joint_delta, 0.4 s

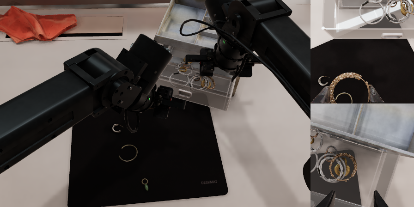R joints 19 120 119 -67 9 21, 466 -169 156, 37 -3 -93, -7 -100 1, 38. L joints -41 111 101 -49 -14 -21, 385 0 166, 51 -17 -84, -31 -95 1, 42. Camera 0 -13 713, 56 -1 -83, -2 -100 -1

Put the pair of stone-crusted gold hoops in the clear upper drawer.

R461386370544473422499 L505587654476491525494
